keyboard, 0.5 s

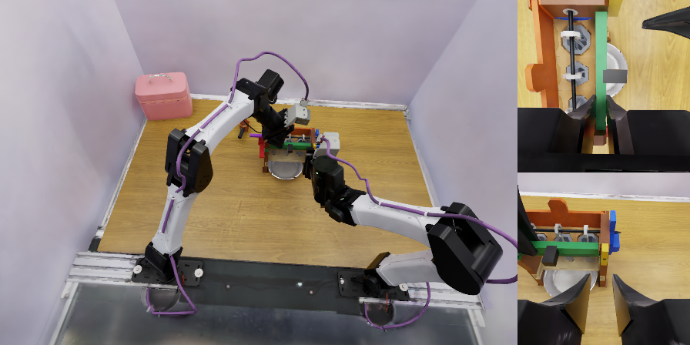R 186 681 501, 2 20 98, 100 -2 -2, 30. L 86 688 561, 64 77 -4, -4 -1 -100, 12. Camera 843, 1 84 54, 100 -2 0

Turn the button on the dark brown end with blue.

R> x1 L> x12
